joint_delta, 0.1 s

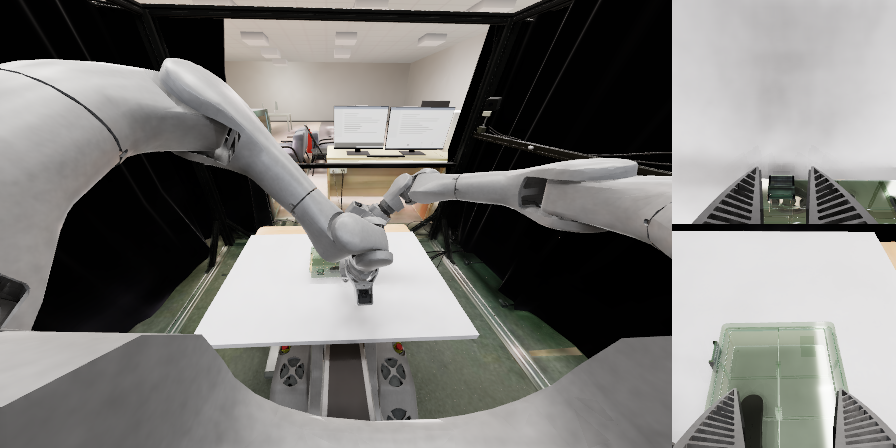R joints -2 -38 -100 -77 49 -15 52, 308 25 66, -1 65 -76, 100 3 1, 81. L joints -22 7 130 -125 17 40 -61, 201 -31 37, 50 2 -86, -6 100 -1, 38. Base. Camera -238 27 548, 84 0 -55, 0 -100 0

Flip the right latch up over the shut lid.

R498502498503500499502499 L496477505525470492524502 B500500500
